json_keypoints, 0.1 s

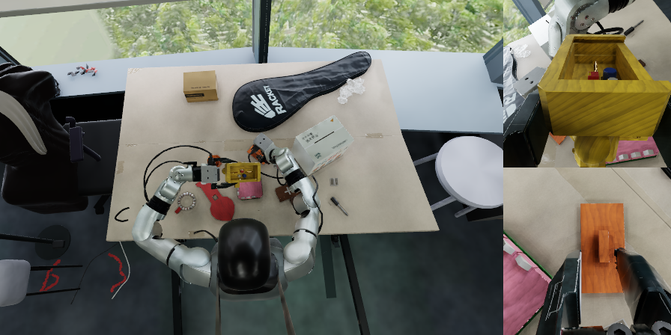R 408 -68 36, 39 46 -80, 74 -68 -3, 26. L 284 29 202, 8 -95 -29, -93 4 -37, 62. Camera 3 -15 1039, 33 -2 -94, -6 -100 0
{"right": {"points": [361.3, -123.3, 131.4, 391.3, -52.3, 36.6, 425.4, -83.6, 35.2]}, "left": {"points": [275.2, 143.2, 236.4, 246.4, 30.3, 186.3, 322.4, 27.1, 217.0]}}

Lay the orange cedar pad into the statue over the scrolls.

{"right": {"points": [368.1, -119.9, 114.0, 399.3, -51.1, 17.8, 434.1, -84.1, 17.4]}, "left": {"points": [275.3, 143.3, 236.3, 265.4, 29.6, 193.8, 303.5, 28.0, 209.2]}}
